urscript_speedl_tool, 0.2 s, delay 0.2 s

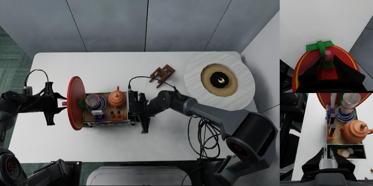R -19 723 213, -55 83 -4, -7 0 100, 19. L -310 685 261, 33 88 35, -8 -34 94, 32. Camera 837, 1 91 41, 100 -1 0

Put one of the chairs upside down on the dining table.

speedl(in_tool([-0.127, 0.098, 0.001, 0.04, -0.82, -0.80]), a=5) # right
rq_move(103) # right
speedl(in_tool([-0.033, 0.046, -0.151, -0.16, 0.37, 0.92]), a=5) # left
rq_move(174) # left
